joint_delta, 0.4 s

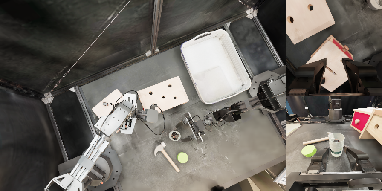R joints 0 31 36 0 -52 0, -6 69 37, -2 97 -25, 100 2 0, 46. L joints 33 -15 25 1 78 64, 163 232 180, 0 -5 -100, -88 48 -2, 31. Camera 77 207 1058, 15 -7 -99, -40 -92 0

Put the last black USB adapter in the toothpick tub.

R502498503506508498455 L723524490517501826501
